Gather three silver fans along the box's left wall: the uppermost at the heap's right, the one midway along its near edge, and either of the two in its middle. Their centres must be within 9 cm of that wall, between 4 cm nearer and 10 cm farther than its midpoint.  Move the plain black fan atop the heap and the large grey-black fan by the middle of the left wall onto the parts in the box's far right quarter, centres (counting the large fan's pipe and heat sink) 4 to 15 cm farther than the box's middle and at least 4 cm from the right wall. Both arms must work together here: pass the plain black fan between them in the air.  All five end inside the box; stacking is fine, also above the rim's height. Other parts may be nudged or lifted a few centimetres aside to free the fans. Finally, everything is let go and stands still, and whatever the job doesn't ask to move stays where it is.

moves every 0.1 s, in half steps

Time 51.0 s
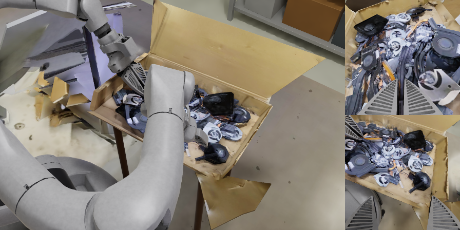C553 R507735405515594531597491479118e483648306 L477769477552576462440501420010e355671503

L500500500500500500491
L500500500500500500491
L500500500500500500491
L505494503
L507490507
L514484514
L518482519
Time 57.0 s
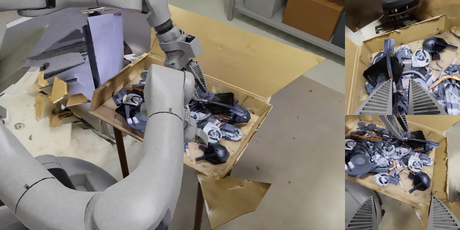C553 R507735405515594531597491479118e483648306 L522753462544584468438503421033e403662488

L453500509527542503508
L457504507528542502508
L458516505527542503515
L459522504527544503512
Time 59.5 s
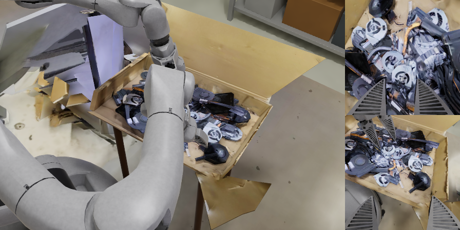C553 R507735405515594531597491479118e483648306 L505767464523596483405518475063e406655487

L507544490503500499500
L504534493
L501526496e516502484
L502518501502500501496e513496487
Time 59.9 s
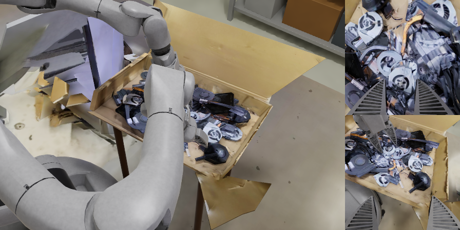C553 R507735405515594531597491479118e483648306 L506773462523596484405519475063e408657485

L504504501
L503504499500500500492
L501504498500502500495
L501504498500500500489
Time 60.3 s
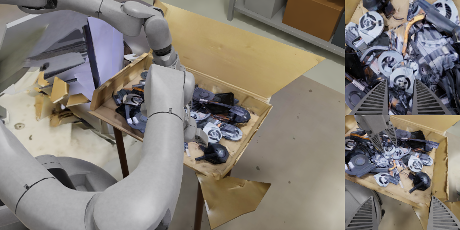C553 R507735405515594531597491479118e483648306 L507773462523596484405519476052e409656484

L498504499500500500492
L498504499500500500488
L498504499499500502488
L496492502499500502460
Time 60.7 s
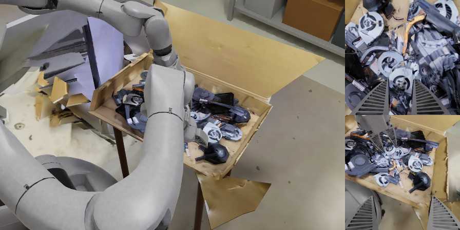C553 R507735405515594531597491479118e483648306 L507773462523596484405518476049e409656484

L492480504500500500460
L492456504500500500460
L495440504e493458517
L502446504e498460511
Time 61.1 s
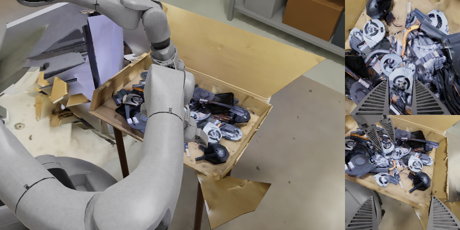C553 R507735405515594531597491479118e483648306 L505765462522596483405518476049e408652486

L504458508
L502478504
L499492502
hold
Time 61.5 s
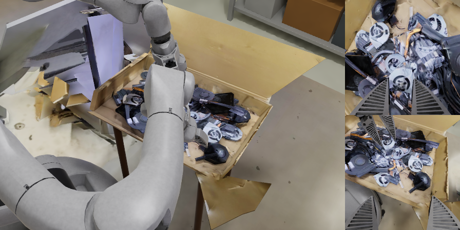C553 R507735405515594531597491479118e483648306 L506762463523596484405519476049e407649488

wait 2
L488496511499494502490
L478494522499488504490
L456488548499476509490
L437482569497466512490
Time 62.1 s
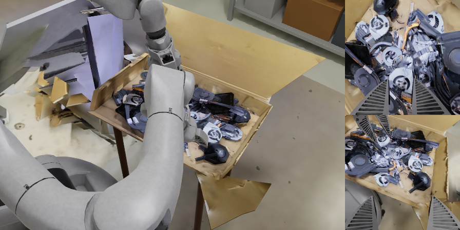C553 R507735405515594531597491479118e483648306 L500760468520597485407514465049e403648491

L422484587498458513490
L415488595499456516490
R513504509500494500500e504486505 L411498597499454516490
R526508515502488501500e507486512 L411506597497454515490
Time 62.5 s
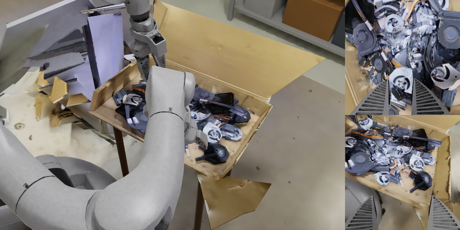C553 R508736406513594531598492483118e484647307 L483758486514598489421504438049e394645498

R564508541506476499500 L415520587496454517490
R584522551504466501500 L421530582496452517490e477498513
R579550562502456504489 L444542554498470511490
R575568572502450504489 L470548538502488504490
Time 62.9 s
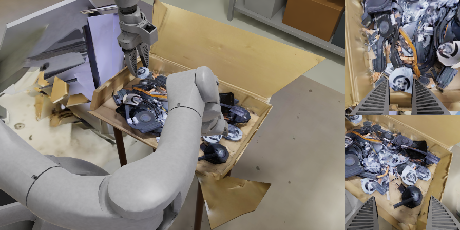C553 R523741416506593536599492506110e487648314 L470764499508599490439497421049e389646501

R558580575503450502471 L487556513
R537584573503456502478 L491562503
R516566552503470502483 L497548498
R507548533502480501495e504538544 L499534497
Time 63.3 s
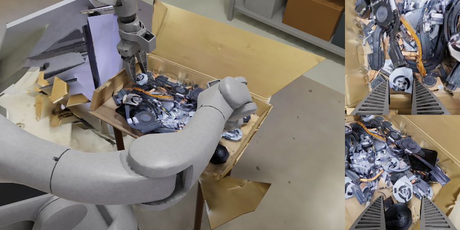C553 R531754429495592539594492532078e490654327 L469773501508599490440497420049e390650500

R501526513500492500500e500526522 L501518498
R496514502 L500508500
R498506496 L500506500
L500506500
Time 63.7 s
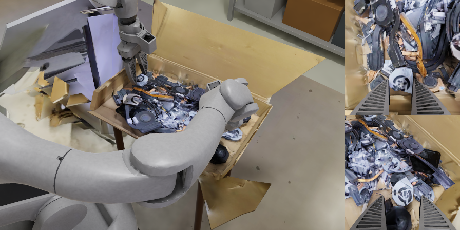C553 R531757430494592539594492534076e490657329 L469774501508599490440496420049e390651500

L500506500
L500504500
L500504500
L500504500
L500504500
L500504500
L500504500
L500504500
L500504500
R499518509497500501500 L500504500500502500516
R499538516 L500504500500502500516
R495546521496500502500 L500502500500502500515
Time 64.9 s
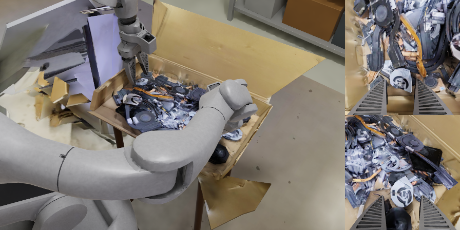C553 R531761431494593537594493533076e490659332 L469774500508599490440496420061e390651500

R494544523 L497502501500500500505
R492534519 L498482503
R491526513 L497464505
R496514509499500502490 L492432497501502498500
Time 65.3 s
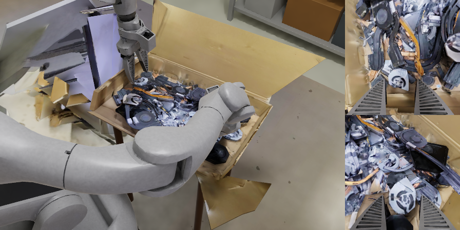C553 R531767433494593536594494533074e490662337 L469769500508599489439496421063e388649501

R497506508500500500490 L485414490
R496502507502500501490 L465406462499508497500
R495504504 L449408439498514496500
R498502503499500502490 L430418429498518496500
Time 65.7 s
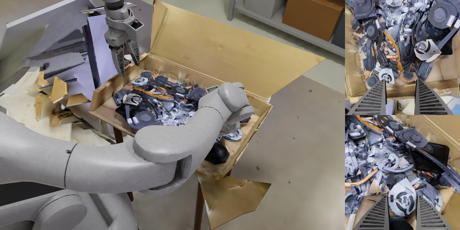C553 R531768434494593536594494533060e490663337 L461752490509599488433497425063e377640505

R498500503500500500492 L420426432501516496500
R495498504502500501487 L409438434501516496500
R497498501502500501488 L403450437499516494500e405464509
R499486497502500501460 L393462440498516496500e397468503
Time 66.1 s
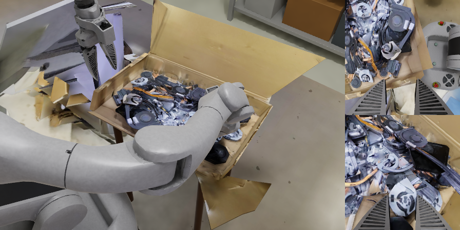C553 R531768434494593536594493533058e490662337 L442741475510598485425498434063e360634507

R498474496502500501460 L390462445499516494500
R499452497500500500460 L393470447499514494500
R499438497 L399474449499514494500
R500444500 L430482465499510497500
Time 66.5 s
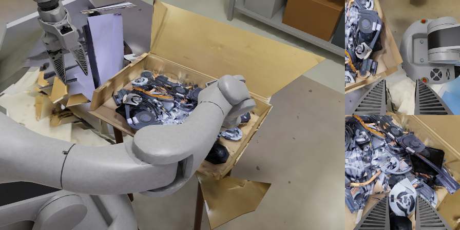C553 R531760433494593536594493533058e491659335 L422735464511598483418499443063e340631505

R502458501e502492494 L456488480499506497500
R499476502e499502497 L483494493
R495498497 L496498499
R495504497
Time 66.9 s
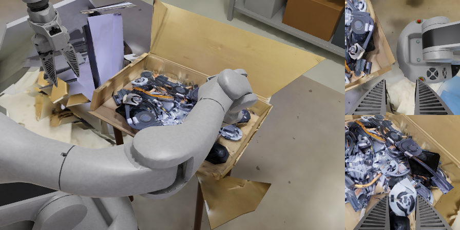C553 R531756433494593536594493533058e491658334 L417734462511598482417500444063e334630503

L503498502
L503498502
L503498502
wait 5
R489500509499498502490
R481498518499496502490
